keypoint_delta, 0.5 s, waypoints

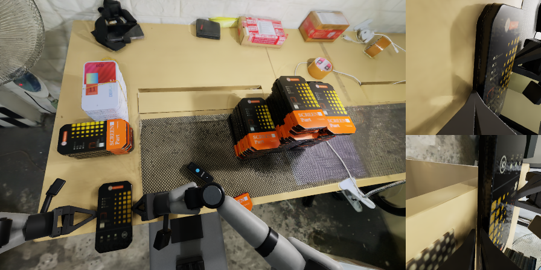R -125 575 -29, -82 55 -14, -54 -84 -10, 5. L -243 575 -47, 80 59 15, 58 -81 11, 0. Camera 583, 13 93 35, 99 -14 0

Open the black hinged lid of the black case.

R501493498492493498483463496 L505502500503496499504497499
